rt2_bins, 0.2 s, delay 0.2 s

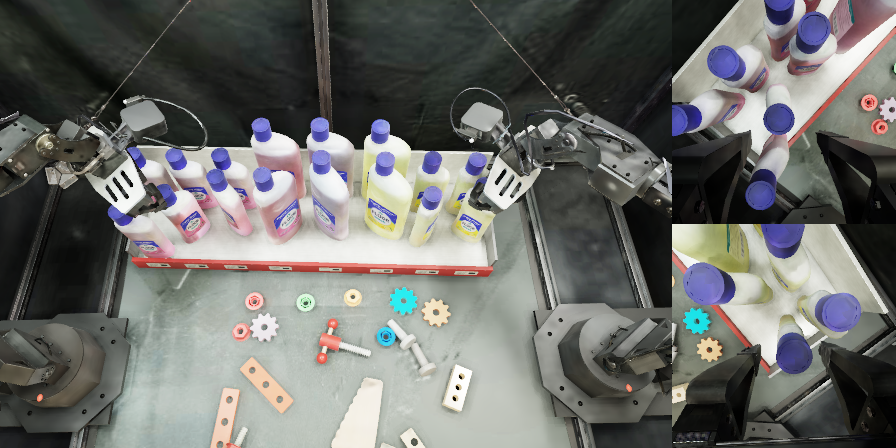R 253 -264 190, 21 27 -94, 79 -62 0, 54. L 243 286 225, 22 -27 -94, -77 -64 1, 54. Camera -140 -20 875, 44 1 -90, -1 -100 -2

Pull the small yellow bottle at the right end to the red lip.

0 128 128 128 128 128 128 186 128 128 128 128 128 128 0
